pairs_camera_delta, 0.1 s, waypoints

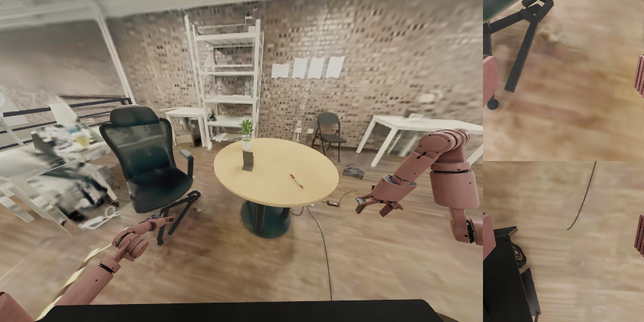R 525 216 557, 2 80 60, 99 7 -13, 81. L -450 340 824, -2 16 99, 100 1 2, 81. Base. Camera 611, 0 -86 -52

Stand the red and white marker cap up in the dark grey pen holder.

R: position x=+1 y=+0 z=+0 rotation rx=+0.1 ry=+0.2 rz=+0.0 | L: position x=+0 y=+0 z=+0 | base forward=+24 left=-7 turn_left=+2.1
